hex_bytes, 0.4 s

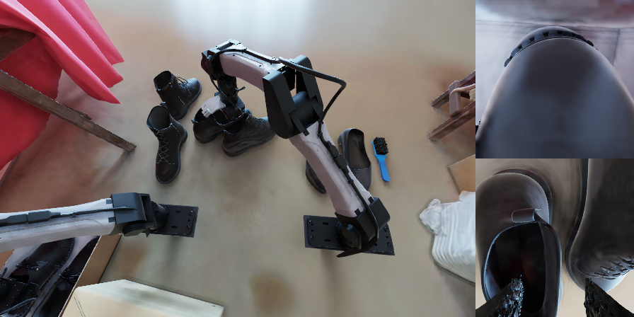R -48 582 466, 1 100 1, -48 0 88, 45. L -654 665 -88, -17 98 -10, -96 -14 22, 82. Camera 719, -4 89 45, 100 4 0

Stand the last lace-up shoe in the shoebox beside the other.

8027DE91F7FD7FF80083D80580854E800800800233
